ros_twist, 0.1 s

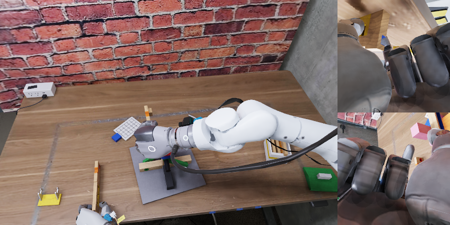R 463 63 272, 86 9 -51, 7 -100 -5, 27, tips -57 -147 230, -54 -181 230, -26 -147 133, -5 -150 127, 11 -158 120. L 363 281 22, 50 5 -86, -6 100 2, 23, tips -71 152 216, -70 182 216, -34 149 119, -14 153 120, 4 157 115. Camera 41 66 873, 64 -10 -76, -15 -99 0

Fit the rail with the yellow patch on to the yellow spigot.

right_twist: {linear: {x: 0.000, y: 0.000, z: 0.000}, angular: {x: 0.00, y: 0.00, z: 0.00}}
right_gripper: {position: 0.029}
right_thumb: {thumb_x: 0.000, thumb_y: 0.000, thumb_z: 0.000}
right_index: {index_x: 0.000, index_y: 0.000, index_z: 0.000}
right_middle: {middle_x: 0.000, middle_y: 0.000, middle_z: 0.000}
right_ring: {ring_x: 0.000, ring_y: 0.000, ring_z: 0.000}
right_little: {little_x: 0.000, little_y: 0.000, little_z: 0.000}
left_twist: {linear: {x: -0.010, y: 0.001, z: 0.109}, angular: {x: 0.00, y: 0.00, z: 0.00}}
left_gripper: {position: 0.026}
left_thumb: {thumb_x: 0.000, thumb_y: 0.000, thumb_z: 0.000}
left_index: {index_x: 0.000, index_y: 0.000, index_z: 0.000}
left_middle: {middle_x: 0.000, middle_y: 0.000, middle_z: 0.000}
left_ring: {ring_x: 0.000, ring_y: 0.000, ring_z: 0.000}
left_little: {little_x: 0.000, little_y: 0.000, little_z: 0.000}
